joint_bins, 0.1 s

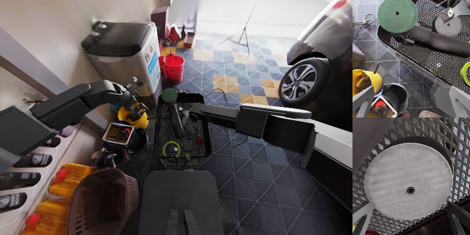R joints -45 17 87 -66 -47 -2 62, 537 -77 30, 12 -3 -99, 83 -54 11, 99. L joints 38 -49 -56 92 55 -22 -47, 557 199 213, 32 -47 -82, -84 -54 -1, 99. Torso joints 41. Base. Camera 218 25 656, 50 1 -87, 0 -100 -1

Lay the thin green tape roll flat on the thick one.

128 129 128 121 128 126 133 254 128 128 128 128 128 128 128 255 128 128 128 128
